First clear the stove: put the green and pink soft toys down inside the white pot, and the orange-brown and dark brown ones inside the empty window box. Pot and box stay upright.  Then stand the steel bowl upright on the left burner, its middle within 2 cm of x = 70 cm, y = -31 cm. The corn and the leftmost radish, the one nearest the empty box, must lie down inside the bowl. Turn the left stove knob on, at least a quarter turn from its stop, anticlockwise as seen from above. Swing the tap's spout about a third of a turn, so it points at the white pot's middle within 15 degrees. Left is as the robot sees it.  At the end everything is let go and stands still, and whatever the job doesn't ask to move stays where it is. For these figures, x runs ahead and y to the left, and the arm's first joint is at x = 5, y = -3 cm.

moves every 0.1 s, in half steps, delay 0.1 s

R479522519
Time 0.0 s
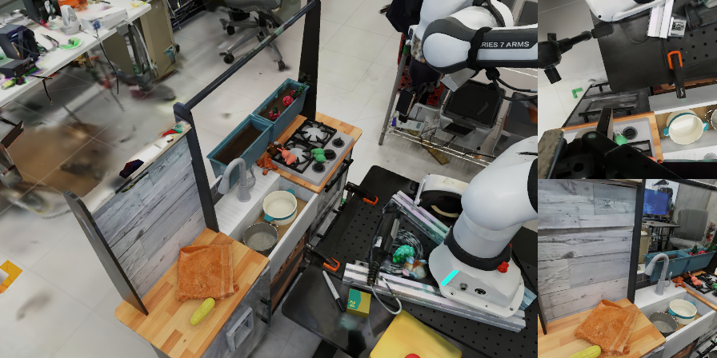C548 R588672451503600502431503428090e647581350

R458546539
R428578565501498503493
R406604582499498502493
R394620595497500501491
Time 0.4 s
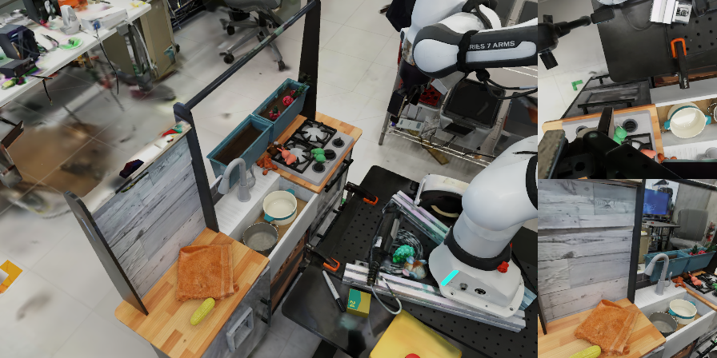C548 R583678456501600504432504427086e643578356

R388624603
R386624613496500498493
R386624620
R387626622498498499493
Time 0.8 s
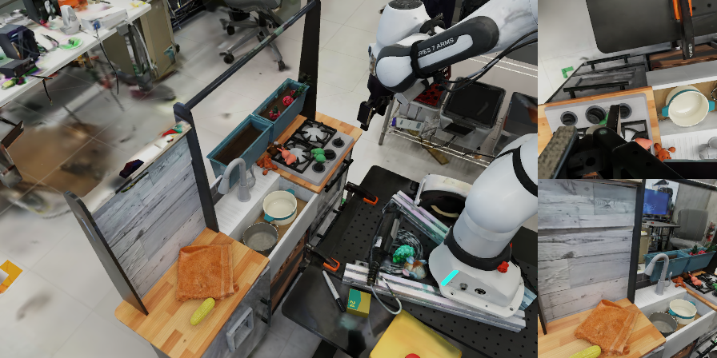C548 R565697470499600504433502426075e622571382

R389626623
R389628623499496497493
R389626623
R384628623501496498493
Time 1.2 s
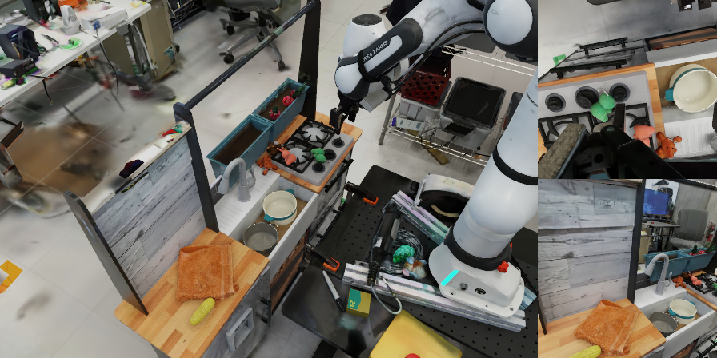C548 R552712483499600503433502426069e601575400

R381628622502494501500
R381630620501494503492
R386632620501494503500
R391638617501496503493
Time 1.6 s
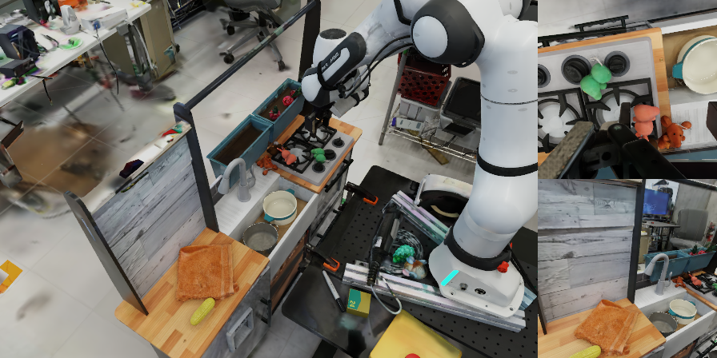C548 R534731499499600504435502424060e580592418

R393644614502496505500
R398656605502496505492
R404664597502496505500
R431622573500496504500
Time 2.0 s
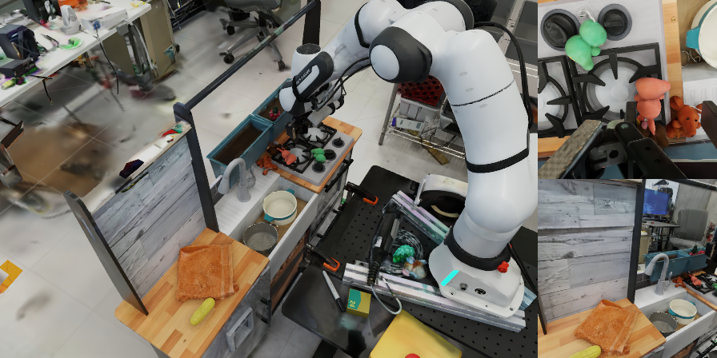C548 R521751512499600505436503423052e569610430

R453578552
R471536534
R480506522
R487496512
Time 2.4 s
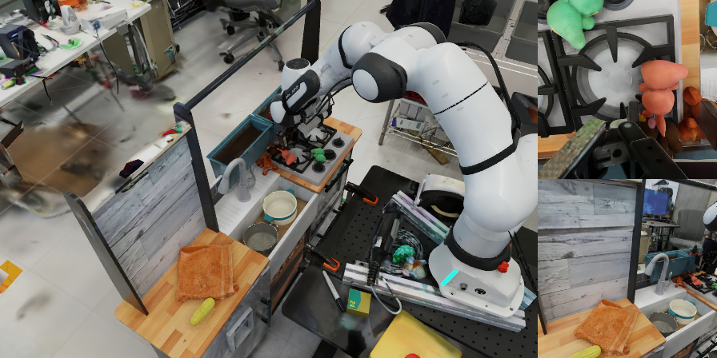C548 R517762518498600506437504423052e566623435

R491496505
R496500500
R499504497
R502506496
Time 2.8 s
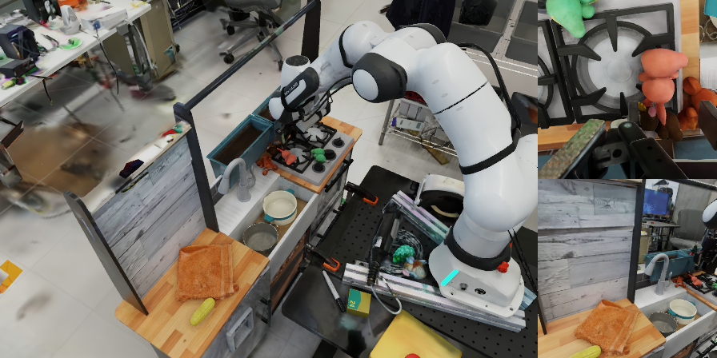C548 R515760518497600505436502423052e566624436

R502506496
R501504498
hold
hold
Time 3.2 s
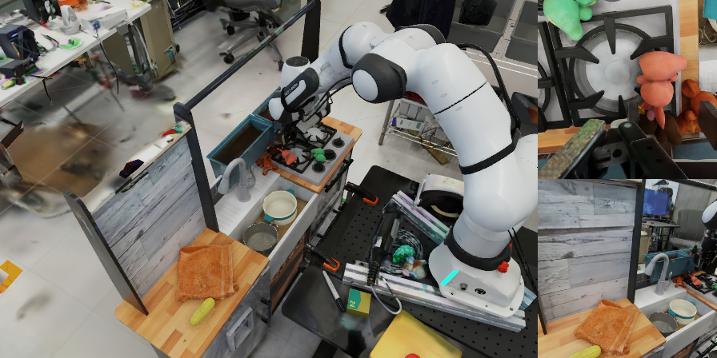C548 R515761518497600505437501423052e566625436

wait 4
R499524497506492502500
R495550496509484504500
R492570499511486505500
R496582500509488504500
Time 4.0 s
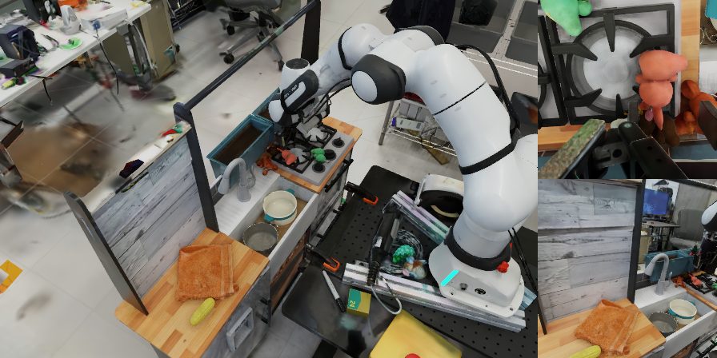C548 R514765517495600506441502420052e565627437

R496578505507494503500
R493570512506496502500
R491554518506498502500
R490544520506498502500
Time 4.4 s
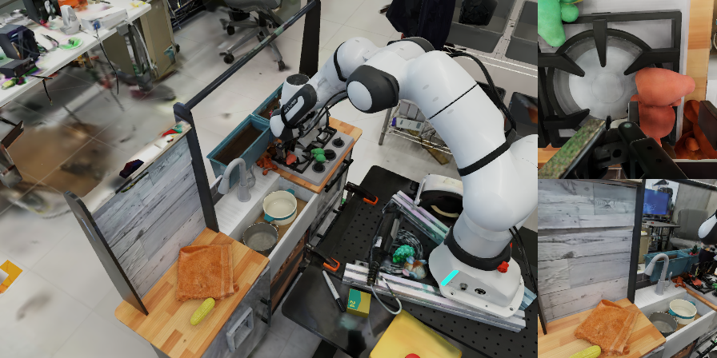C548 R515776516495600507442503418052e564634438

R491528518506498502500
R491516516506498502500
R492506514506498502500
R494502510506498502500
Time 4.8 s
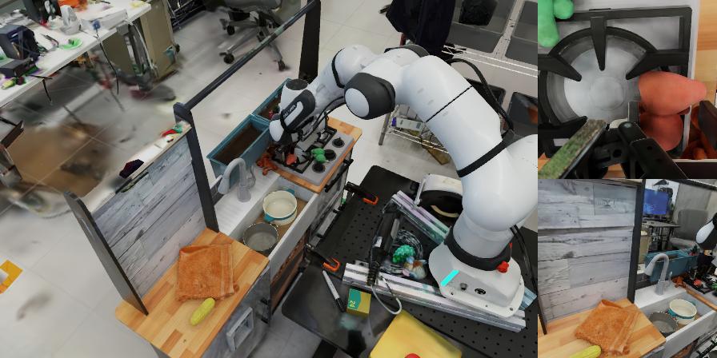C548 R514780517495600507443503418052e564638439

R494500508
R495502507
R498502506
R500502504
